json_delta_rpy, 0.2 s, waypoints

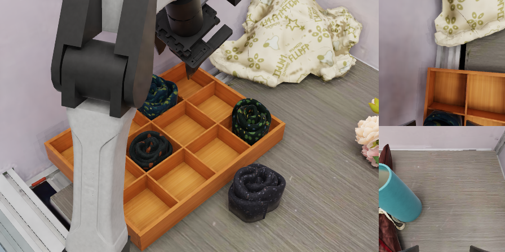R 329 -302 216, 72 0 -70, 0 -100 0, 74. L 368 557 112, 38 26 -89, 9 -97 -24, 74. Camera -121 2 701, 48 51 -72, 73 -68 1

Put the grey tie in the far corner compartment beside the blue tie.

{"right": {"position": {"x": -0.1, "y": -0.1, "z": -0.2}, "rotation": {"roll": 0.0, "pitch": 0.1, "yaw": 0.0}}, "left": {"position": {"x": -6.6, "y": -7.1, "z": 15.8}, "rotation": {"roll": -0.4, "pitch": 0.9, "yaw": 1.0}}}
